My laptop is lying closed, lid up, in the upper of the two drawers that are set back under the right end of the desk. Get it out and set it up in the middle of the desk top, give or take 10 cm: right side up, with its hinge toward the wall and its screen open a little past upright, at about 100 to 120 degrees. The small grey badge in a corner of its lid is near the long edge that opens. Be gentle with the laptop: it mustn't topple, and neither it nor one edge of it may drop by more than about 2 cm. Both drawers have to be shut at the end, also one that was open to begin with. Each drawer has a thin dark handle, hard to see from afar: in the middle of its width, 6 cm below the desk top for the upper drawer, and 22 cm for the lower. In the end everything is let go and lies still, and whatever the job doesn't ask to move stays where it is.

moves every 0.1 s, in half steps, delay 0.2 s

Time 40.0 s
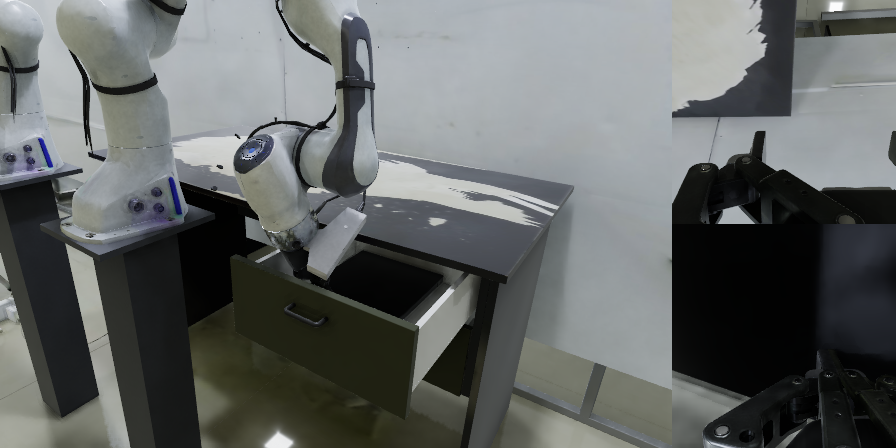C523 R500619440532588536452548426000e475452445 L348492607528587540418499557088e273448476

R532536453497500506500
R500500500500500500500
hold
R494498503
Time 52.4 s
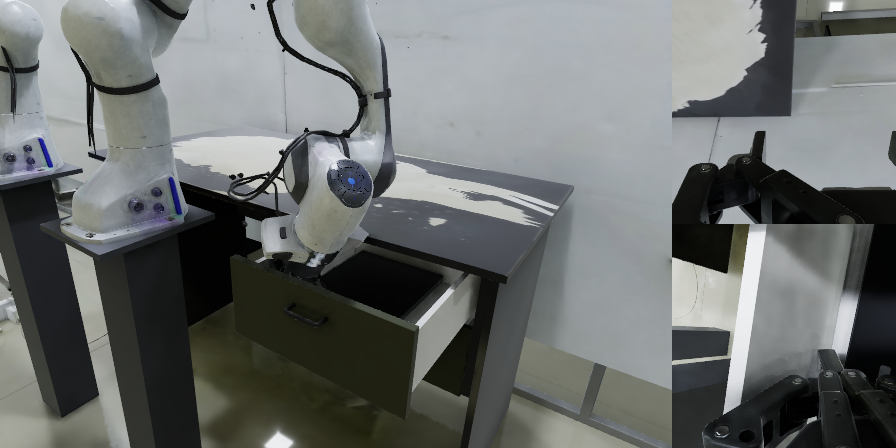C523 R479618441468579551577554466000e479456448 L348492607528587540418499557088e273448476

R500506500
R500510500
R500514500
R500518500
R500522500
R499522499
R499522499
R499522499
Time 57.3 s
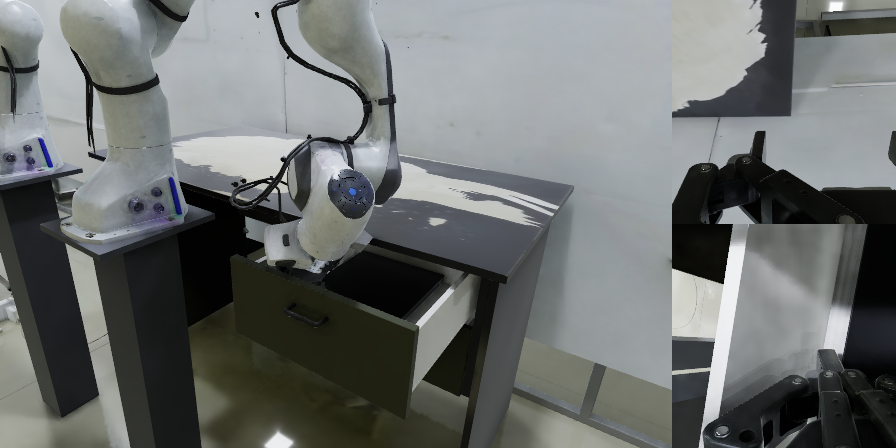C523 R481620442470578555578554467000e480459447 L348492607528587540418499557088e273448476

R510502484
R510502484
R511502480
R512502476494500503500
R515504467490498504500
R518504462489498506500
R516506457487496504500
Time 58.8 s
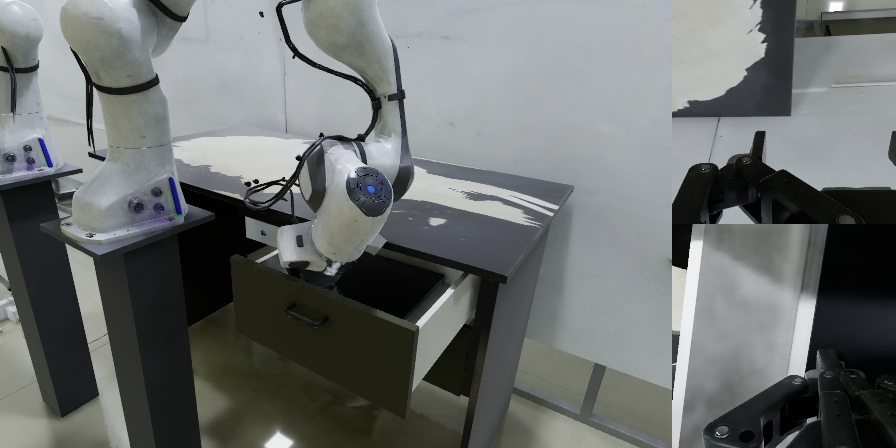C523 R487619437470579553577553465000e481459446 L348492607528587540418499557088e273448476

R496496501
R493490502
R486484503497498500500
R480476503
R469478506494496503500
R461478509493496502500
R455478512492496503500
R456478511492498503500
R459478510493498504500
R462478510494498503500
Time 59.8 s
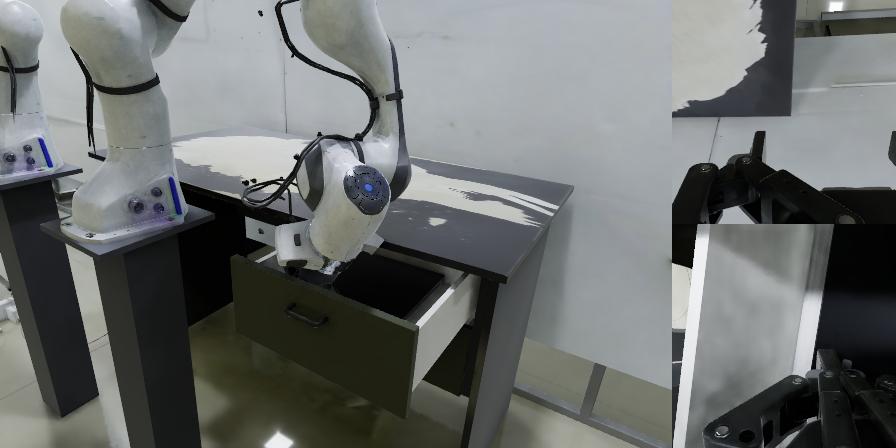C523 R485619437469580552577553465000e480459447 L348492607528587540418499557088e273448476

R462480510492500503500
R459480510492500503500
R461480512492500503500
R468480510493500502500
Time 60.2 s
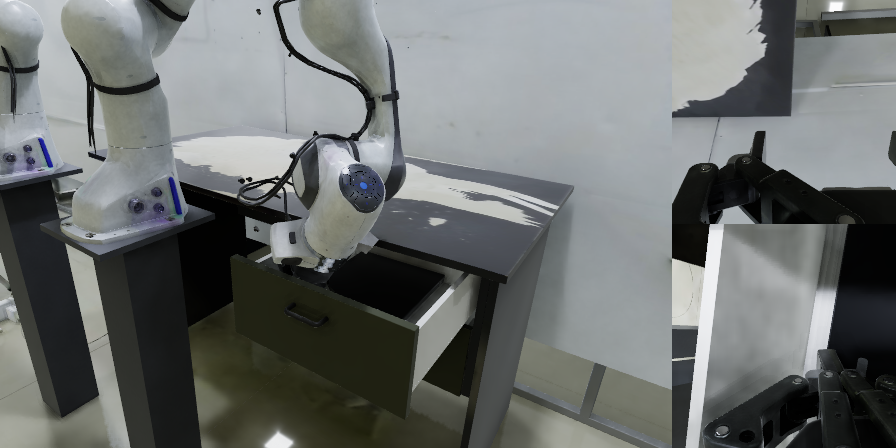C523 R482619438468580551577553465000e480458448 L348492607528587540418499557088e273448476

R473480510493500502500
R480478509
R486476509
R487476507
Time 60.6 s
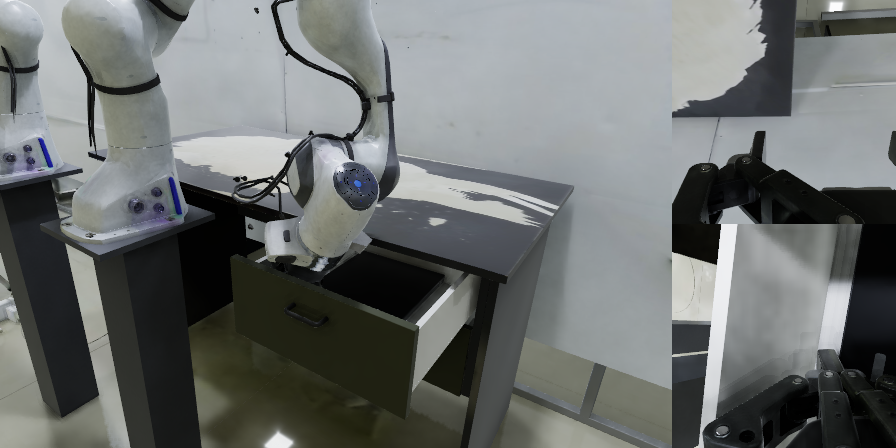C523 R479620438466580549577554465000e480458448 L348492607528587540418499557088e273448476

R487476507
R489476509
R493478507
R497484503
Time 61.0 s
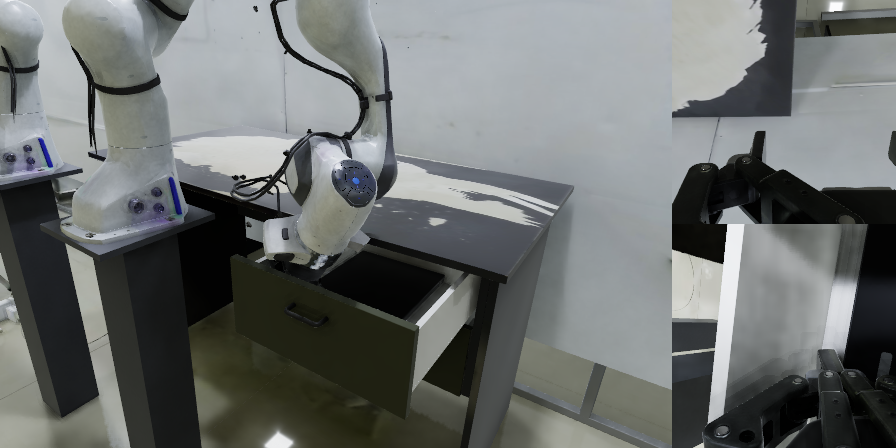C523 R478619438466581548577553464000e479457449 L348492607528587540418499557088e273448476

R500492500
hold
R500504497
R500506497
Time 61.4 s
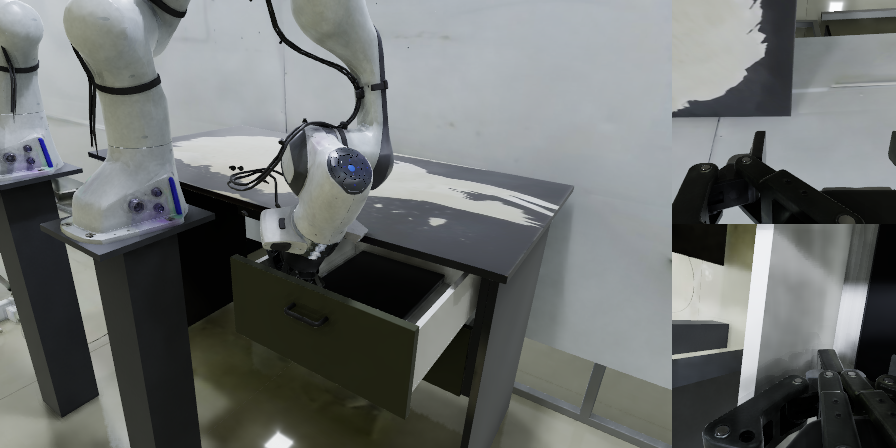C523 R478616439467582548577553463000e477454450 L348492607528587540418499557088e273448476

R500506497
R500506497
R500506497
R500506497
R500506497
R500506497
R500506497
R500506497
R500506497
R500506497
R503506497
R503504497
R503502500
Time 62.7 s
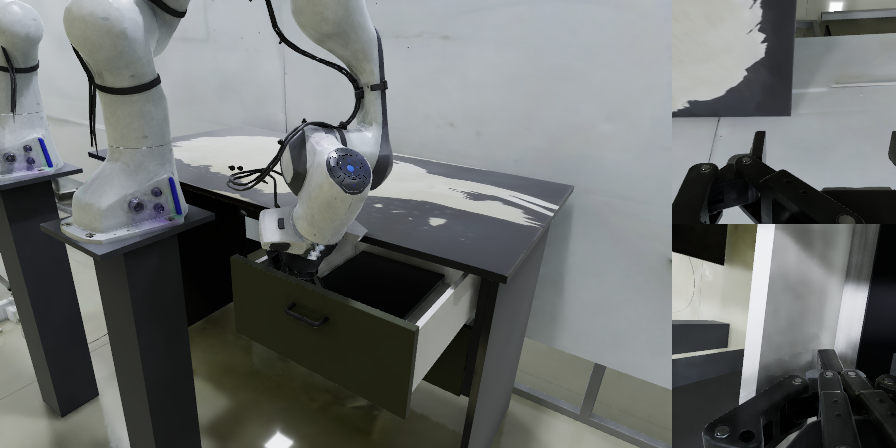C523 R477616439467581547576553463000e477454450 L348492607528587540418499557088e273448476

hold
hold
hold
hold
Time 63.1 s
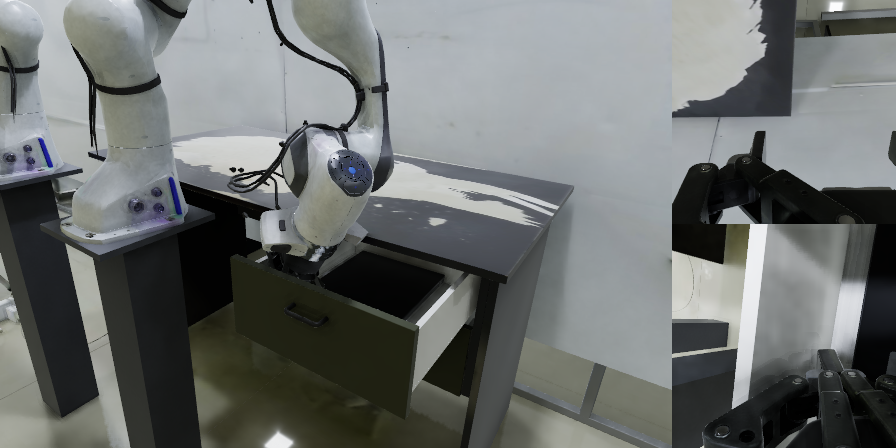C523 R478617439466582547576553463000e478455450 L348492607528587540418499557088e273448476

R500502503
R500506503
R500512503
R501516501
R501520501
R503524500501502499500
R503524500
R504526499
R506520500
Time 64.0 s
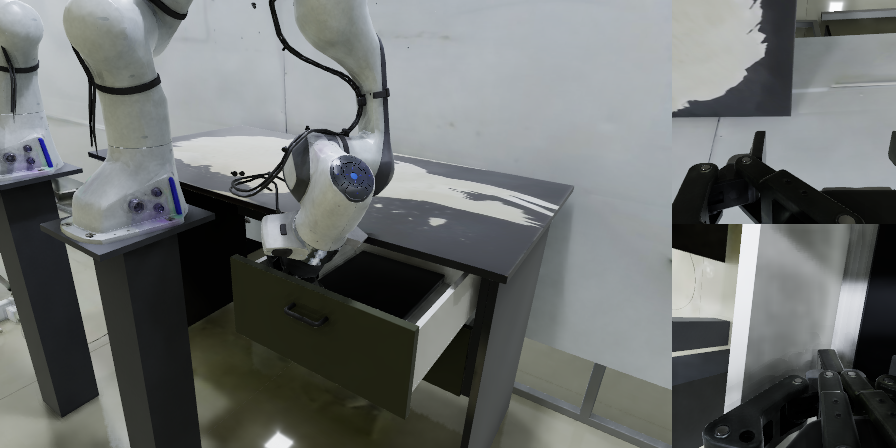C523 R477619439465581547576554464000e479456450 L348492607528587540418499557088e273448476

R504514501
R506510503
R506506503
R506504503503502494500
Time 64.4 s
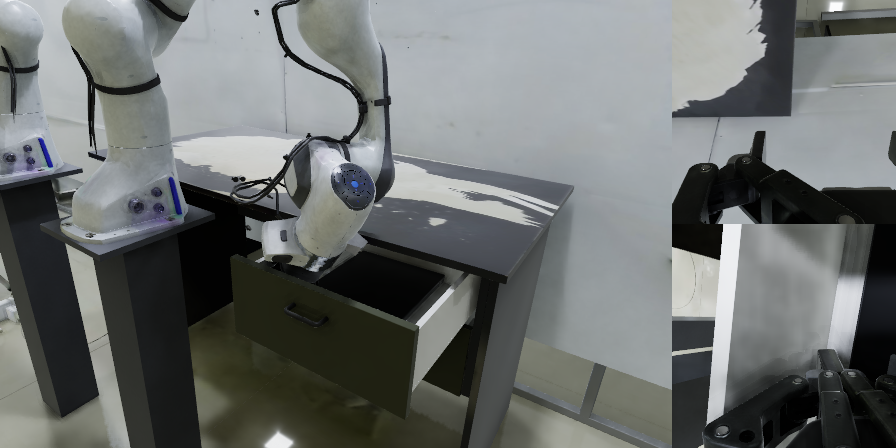C523 R477621439464581547576554464000e480459449 L348492607528587540418499557088e273448476

R506504503503504494500
R506504503503502494500
R506504503
R504502501
R503502500
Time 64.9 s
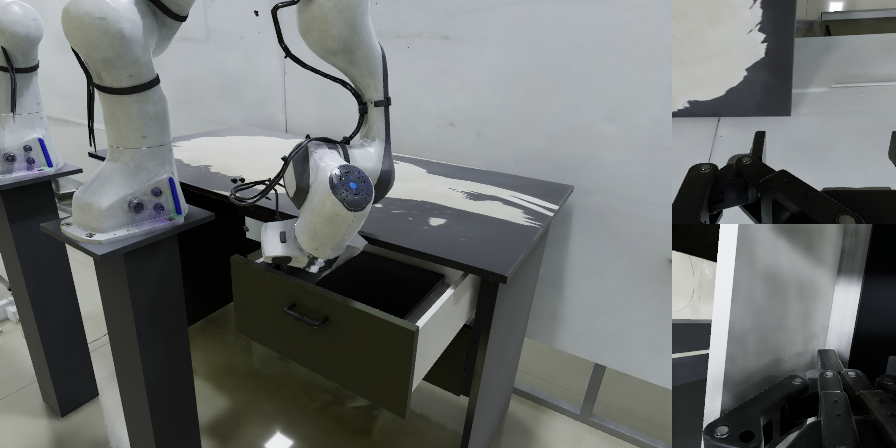C523 R477621439466581548576554464000e481459448 L348492607528587540418499557088e273448476

hold
hold
R506502497
R508502494
